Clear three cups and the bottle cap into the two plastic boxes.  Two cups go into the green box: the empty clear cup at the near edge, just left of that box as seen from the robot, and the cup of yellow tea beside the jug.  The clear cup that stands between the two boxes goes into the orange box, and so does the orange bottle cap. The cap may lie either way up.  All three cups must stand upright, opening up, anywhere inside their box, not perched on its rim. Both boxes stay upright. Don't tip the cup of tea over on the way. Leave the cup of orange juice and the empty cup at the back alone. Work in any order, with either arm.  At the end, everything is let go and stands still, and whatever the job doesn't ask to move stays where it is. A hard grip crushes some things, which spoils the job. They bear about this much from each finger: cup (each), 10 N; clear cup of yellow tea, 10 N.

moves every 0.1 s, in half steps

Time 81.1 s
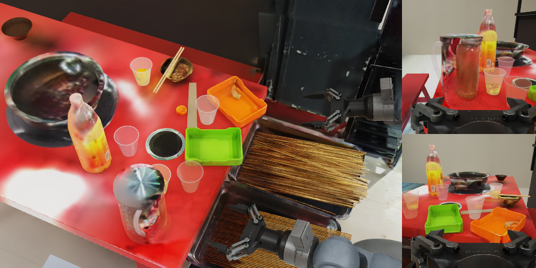C551 R572757480406527518519501598103e729736441 L508759393415527545546499589104e656753325

R478504505499500496500
R457506511499500490500
R426504519498500486500e425552582
R405506524497498484500e398556601
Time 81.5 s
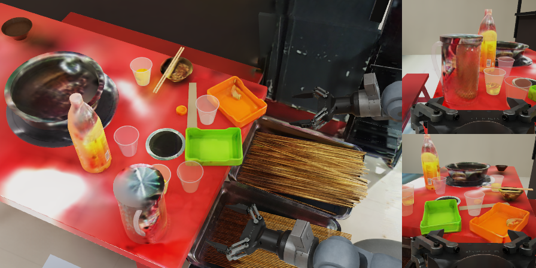C551 R562760483409536518520501598103e719743449 L508759393415527545546499589104e656753325

R408504521500496485474
R422504518498500488474
R445506513499500490481e431518555
R459502509498500494495e454504561
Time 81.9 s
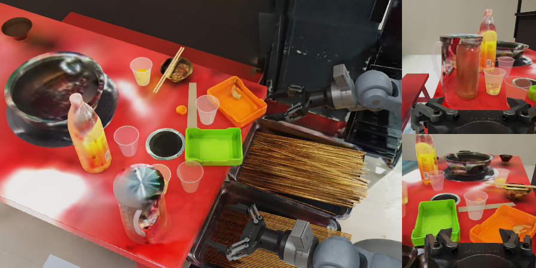C551 R548761486412544517519501598078e702750463 L508759393415527545546499589104e656753325

R468506510500498494500
R466506506500498494500
R460506513501500491500e454464628
R451506511499500490500e439456632
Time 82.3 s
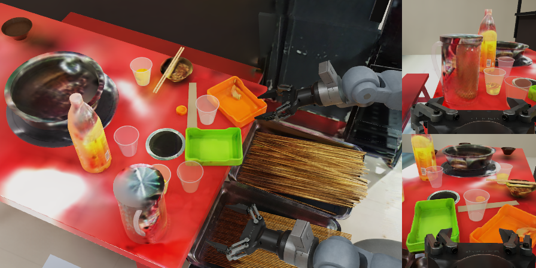C551 R541762487414549516519501598078e692745482 L508759393415527545546499589104e656753325

R435506520500498487500
R421510521499498484500
R413510530500500481500e380430605
R412510532500500481500e379422589
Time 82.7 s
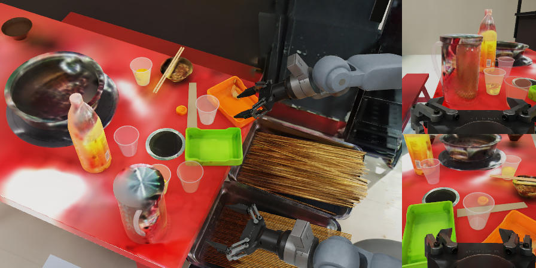C551 R525765490421560513518502598078e673734502 L508759393415527545546499589104e656753325

R429506529502500487500
R449504524501500491500
R476508510e467476517
R491502505e488486510
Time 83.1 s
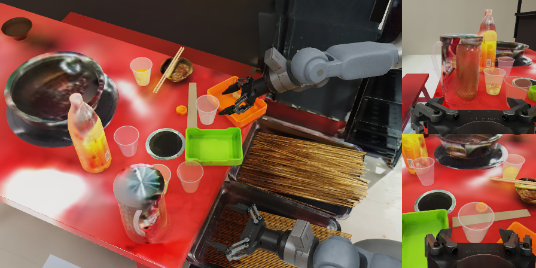C551 R517766493424564513517500599078e660727508 L508759393415527545546499589104e656753325

hold
hold
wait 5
R484514503
R468528506
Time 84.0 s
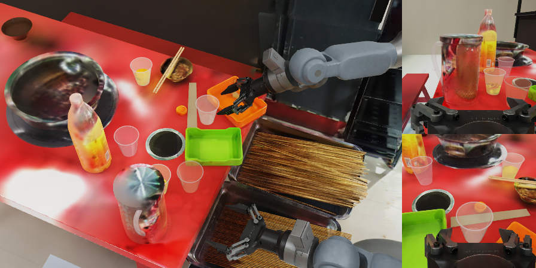C551 R515767494424564513518500598078e659726509 L508759393415527545546499589104e656753325

R460534506e464482505
R461534508e461474510
R469526510502500499495
R479522507500500500495
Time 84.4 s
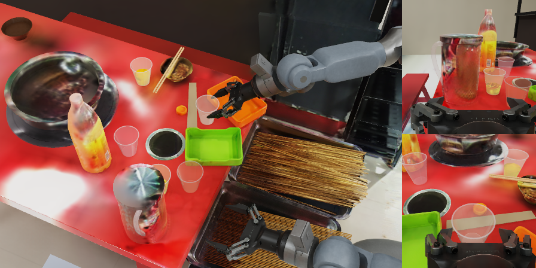C551 R508773496425564514518500598076e652723510 L508759393415527545546499589104e656753325

R486512496500498500495e482480510
R494506500502500499495e485472517
R497498503502500499495
R498500501500500500495
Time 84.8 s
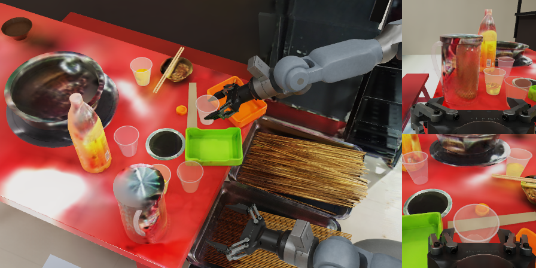C551 R507774496425564514518500598070e650720511 L508759393415527545546499589104e656753325

R500500500500500500495
R499500498500500500495
R499500498500500500495
R499500498500500500495
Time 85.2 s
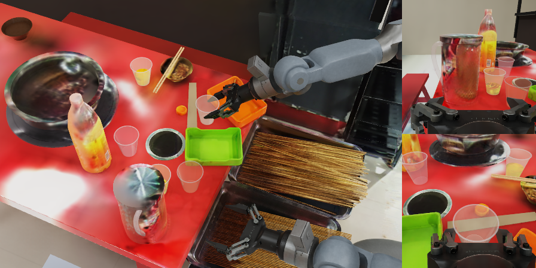C551 R507774496425564514518500598064e650720511 L508759393415527545546499589104e656753325

hold
hold
hold
R500476500
R500452500
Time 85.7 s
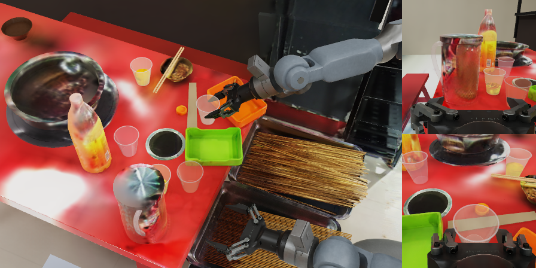C551 R507772495425565514518500598064e651719512 L508759393415527545546499589104e656753325

R521422506
R544412513501504502500e533448546
R578444521501506502500e565444553
R601480521501504502500
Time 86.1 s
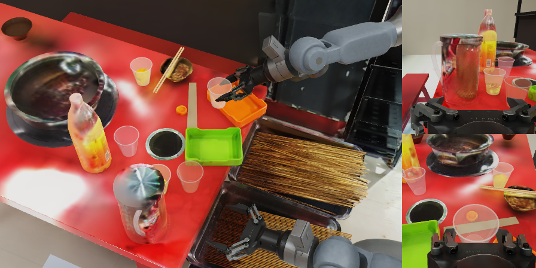C551 R518759500425564517522500598064e659711519 L508759393415527545546499589104e656753325

R615508520500506500500
R610506518500506500500
R583502510e568456523
R557502507500504500500e543460518
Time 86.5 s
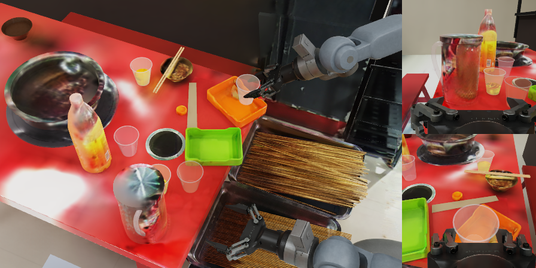C551 R538761504426564520526500597064e676704524 L508759393415527545546499589104e656753325

R527500500
R508498498
hold
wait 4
R500520500
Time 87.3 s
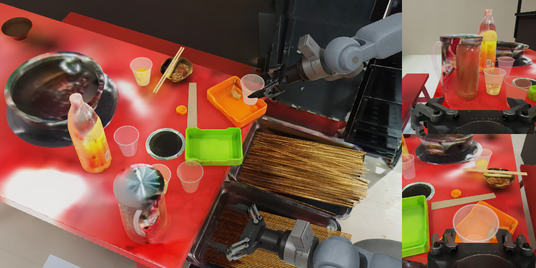C551 R540761504426564520527500596064e677702525 L508759393415527545546499589104e656753325

R500540500
R502554499
R501552497
R500540500
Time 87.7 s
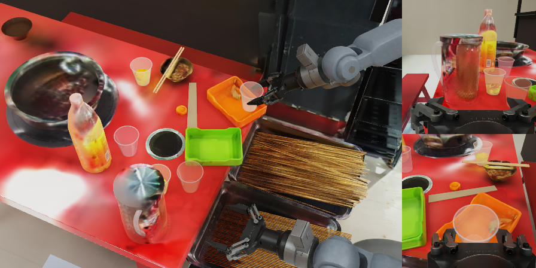C551 R540770504426564521527500596064e677704524 L508759393415527545546499589104e656753325

R499532498
R497520499
R499514498
R499506498500498500514
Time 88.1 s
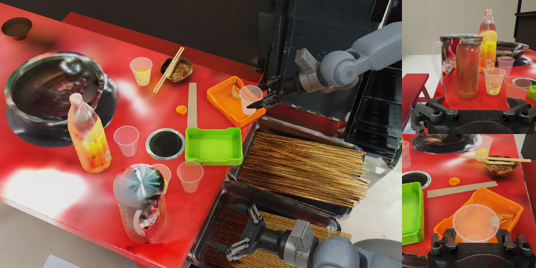C551 R540773504426564520527500596065e677706524 L508759393415527545546499589104e656753325

R499506498500498500514
R499504498500498500511
hold
hold
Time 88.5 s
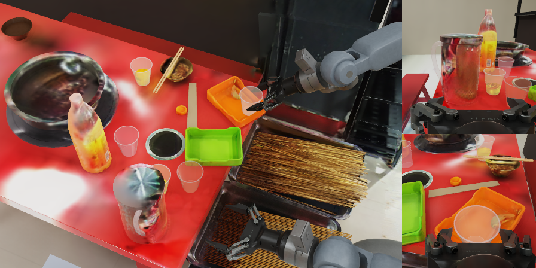C551 R540773504426564520526501597077e677706524 L508759393415527545546499589104e656753325

hold
hold
hold
hold
R518482496
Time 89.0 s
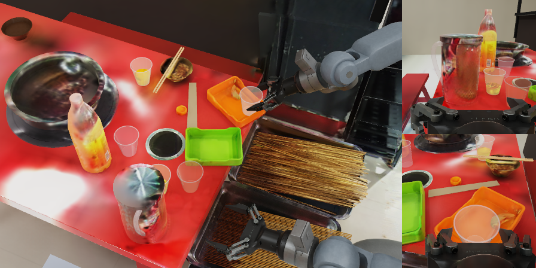C551 R540773504426564520526500597077e677705524 L508759393415527545546499589104e656753325

R535464491
R523438495498498494500
R504424499497496490500
R446426523498494488500
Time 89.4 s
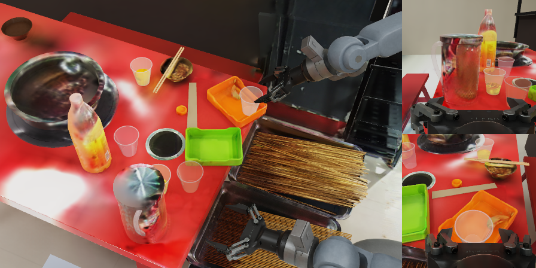C551 R543763504430569517523499597077e678700526 L508759393415527545546499589104e656753325

R408452535496492482500
R398474534495494485473
R407488531498496486473
R416506518497496484480e387414508
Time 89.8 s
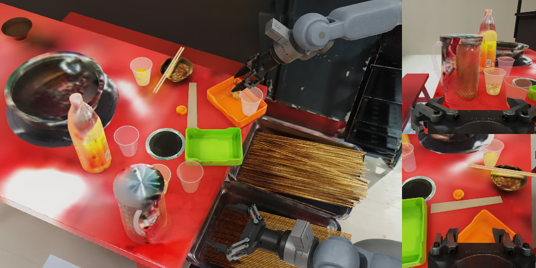C551 R525760508438578511517500598054e658696525 L508759393415527545546499589104e656753325

R414504514499496484494
R406516509499496484500
R400534496498494482500
R403544493500494481500e354420435
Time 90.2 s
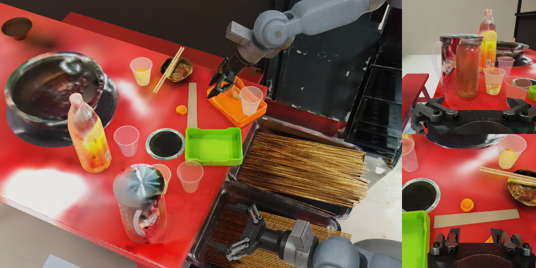C551 R507767505449586505511501599051e632681520 L508759393415527545546499589104e656753325

R406544496501496483500e357428413
R428530504500498487500
R447518512501500491500
R473506515
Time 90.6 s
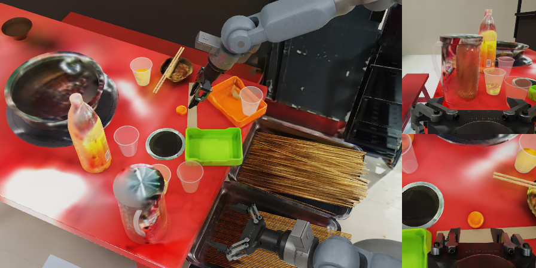C551 R494773503456590503508501600051e611672506 L508759393415527545546499589104e656753325

R488496508
R497496503
hold
hold
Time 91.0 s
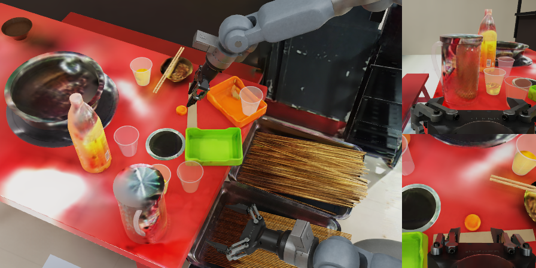C551 R493773504456590504509500600051e610672504 L508759393415527545546499589104e656753325

R499498496
R499498496
hold
hold
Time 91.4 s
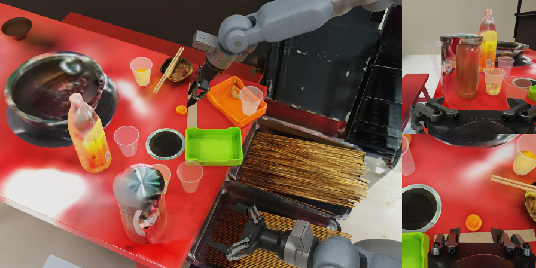C551 R493773504456590504509500600051e610672504 L508759393415527545546499589104e656753325

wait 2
R493516498
R485534498
R484546501
R483544507e472518465
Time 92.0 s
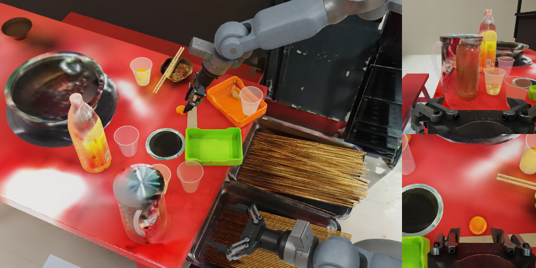C551 R490779502456590502509502600051e606675500 L508759393415527545546499589104e656753325

R487532511e475510468
R489524512
R493516511
R495512506
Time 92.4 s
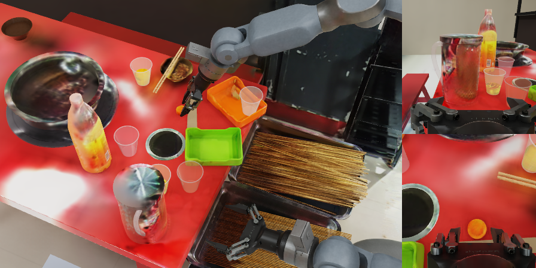C551 R488783503456590503509501600051e603677495 L508759393415527545546499589104e656753325

R497506505503500501494
R499506504503500501494
R501506504502500499487e494492494
R503504503502500499487e494492494
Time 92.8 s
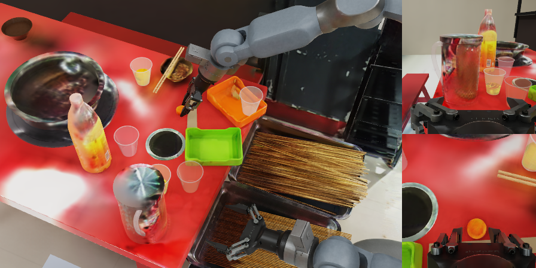C551 R488784503456590504509501600040e602678494 L508759393415527545546499589104e656753325

R499498503502500499487
R499498503500500500489
R502502506502500499493
R503504501500500500495
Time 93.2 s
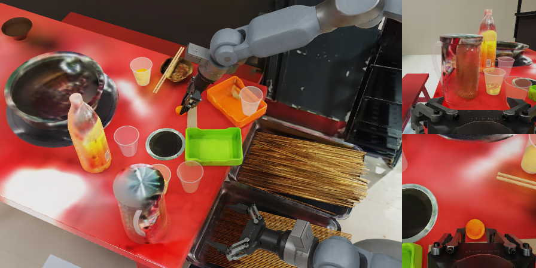C551 R488784504456590504509500600032e602677494 L508759393415527545546499589104e656753325

R501502502500500500495
R502502499500500500495
R502502499500500500505
hold
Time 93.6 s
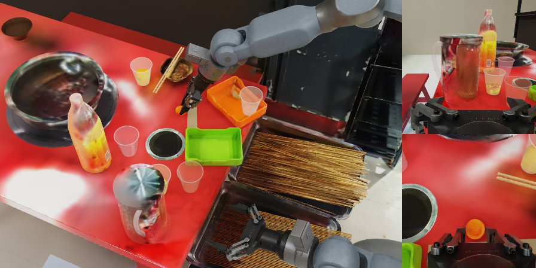C551 R488784504456590504509500600032e602676494 L508759393415527545546499589104e656753325

hold
R500474500
R500446500
R521418512499504498500
R544408520499508496500
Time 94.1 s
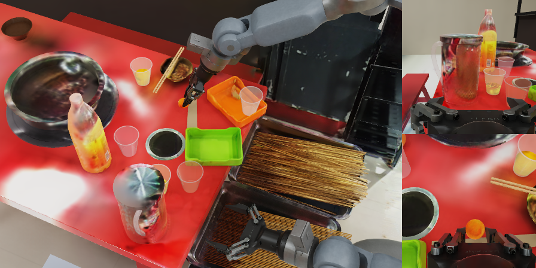C551 R492773506458591505512500599032e606669499 L508759393415527545546499589104e656753325

R581446529497510490500
R604484530496512487500e556438551
R616506537499514484500
R611504538500514485500
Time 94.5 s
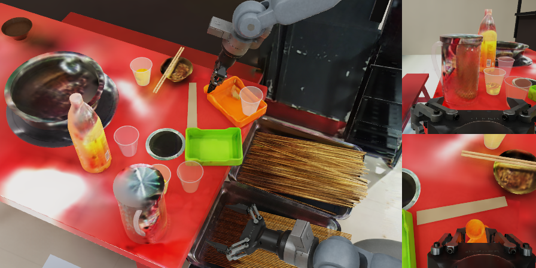C551 R512770514467594507522500597032e617657510 L508759393415527545546499589104e656753325

R583500524497510490500
R560500517498506492500
R527498506e506472498
R505496503e496480493
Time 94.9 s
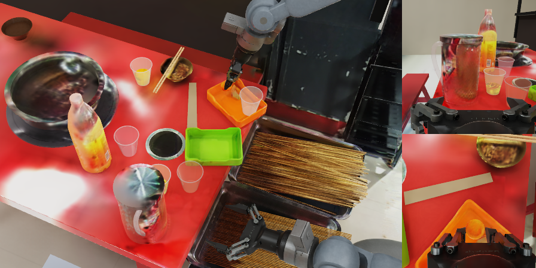C551 R523770517472596507527500596032e623653513 L508759393415527545546499589104e656753325

R496494499
R495496497
R495496497
R496498499
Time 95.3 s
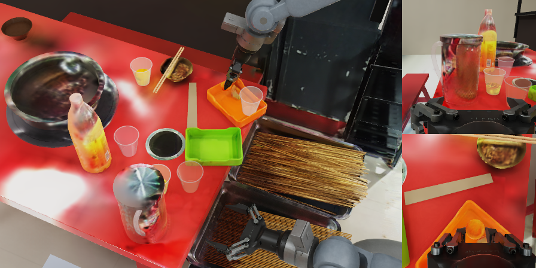C551 R523770517472596507526500596032e622653513 L508759393415527545546499589104e656753325

R496498501
hold
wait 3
R500520500
R500540500
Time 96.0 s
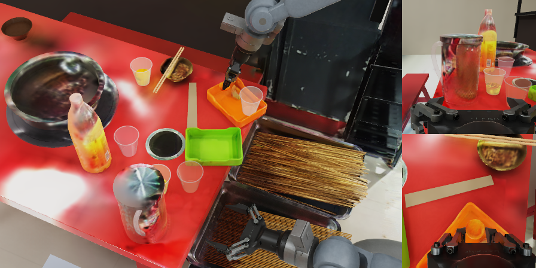C551 R522771517471596507526501596032e621653512 L508759393415527545546499589104e656753325

R504552501
R504552501e478510484
R503538501e478500482
R505528503
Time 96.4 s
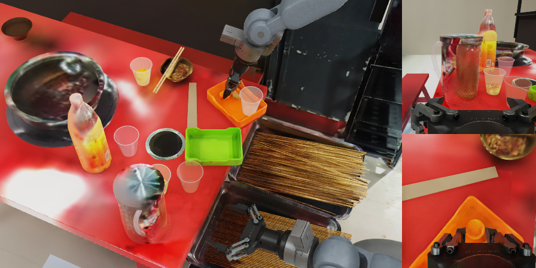C551 R522780517472596507526500597032e617656510 L508759393415527545546499589104e656753325

R501518504
R503516501
R502508499500500500514e487488485
R502506499500500500509e484482482
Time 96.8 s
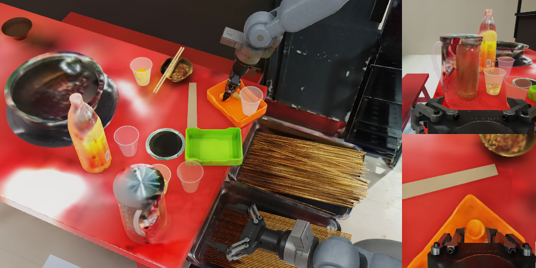C551 R523783517472596507526500596038e616656509 L508759393415527545546499589104e656753325

R501500502502500499506
R500500500
hold
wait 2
R502480499 L497504524496504493500
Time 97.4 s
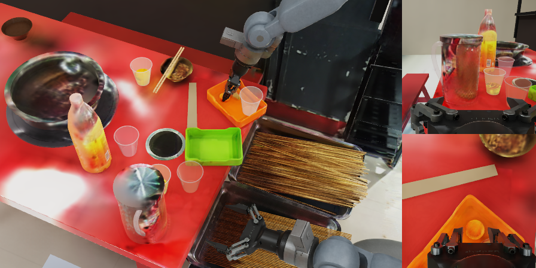C551 R523782517472596508526500596041e616654508 L508760394416529545547499588104e654753325

R502458499 L492508549489508487500
R506428506499500504500 L488500562489512487500e419506482
R514414512500500506500 L489502558489512485500e412502475
R536414526505500515540e575426531 L492506547488508487500
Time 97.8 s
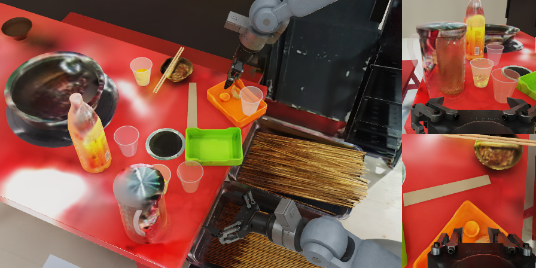C551 R524767519467594509527501596046e623645511 L507761404423541548553500585104e639753322

R555422535508500525540e604430543 L492502542493506492500
R576436541508498527540 L494506535493508492475e384456406
R576446535507498527533 L493508532491508490475e377446415
R557460522504498520522 L491504538489508491481
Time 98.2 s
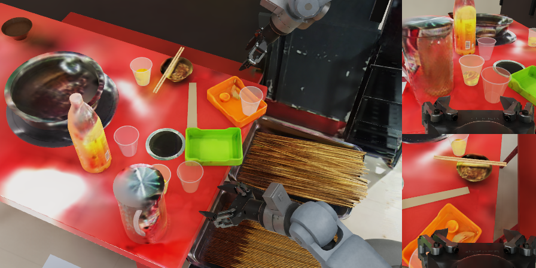C551 R536754529450585514527500596095e645635520 L506762412429549550557499583082e617745308

R539474511502498512511 L492506549488510489494
R518486503502498508500 L489508552488510487500e365428478
R509496501 L485506551486510488500
L485504547488510489500
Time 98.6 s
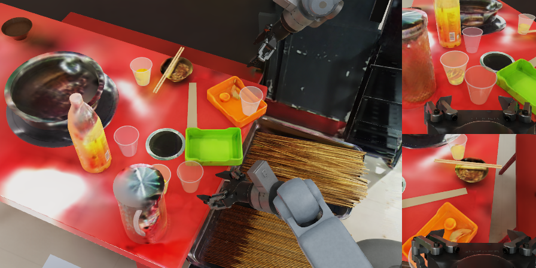C551 R540751529446583514526500597102e653635522 L505764424438560550562499578079e594733306

L488506542490508488500e408436514
L489506518492504494500e444456507
L488496502
L496504495
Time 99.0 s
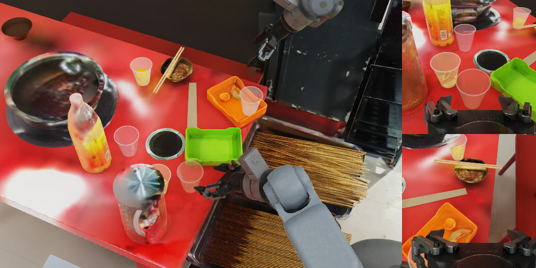C551 R540751529446583515526500597102e653635522 L504764428442564550565499576079e583726308

L499504496
L499504496
L499502498
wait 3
L483516512
L468530525
L464538532
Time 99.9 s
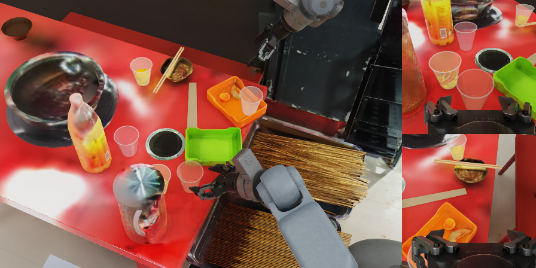C551 R540751529446583515526500597102e653635522 L500768430442564549565500576079e581726311

L462540531e463478529
L469532522500498500495e459468517
L476520512498500501495
L488510508500500500495
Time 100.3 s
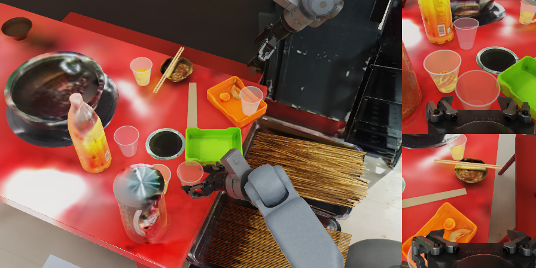C551 R540751529446583515526500597102e653635522 L494774434441565549564500577075e576722314

L494506508502500499495
L501502508502500499495e483478499
L499500504500500500495e482478497
L498494501499500503495
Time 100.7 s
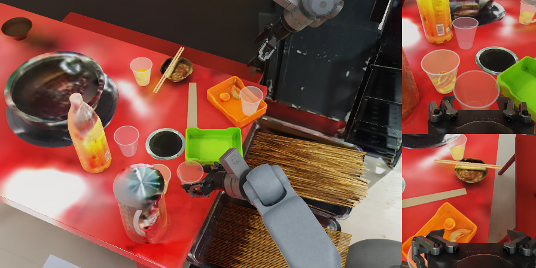C551 R540751529446583515526500597102e653635522 L494775435442565549564500577069e574720315

L498496501500500500495
L501498504502500499495
L503498503502500499495
hold
